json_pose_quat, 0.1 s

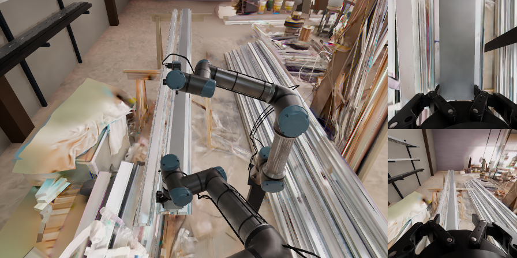R 533 -382 1327, 25 -81 -53, -96 -29 1, 87. L 419 62 933, -1 2 -100, -96 -29 0, 86. Camera 182 578 1912, 20 -72 -66, -96 -28 1
{"right": {"position": [0.533, -0.382, 1.327], "rotation": [0.289, 0.705, -0.518, 0.388], "gripper": 0.087}, "left": {"position": [0.419, 0.062, 0.933], "rotation": [0.006, -0.803, 0.595, 0.009], "gripper": 0.086}}

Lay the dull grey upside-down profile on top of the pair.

{"left": {"position": [0.418, 0.062, 0.931], "rotation": [0.006, -0.803, 0.596, 0.010], "gripper": 0.070}}
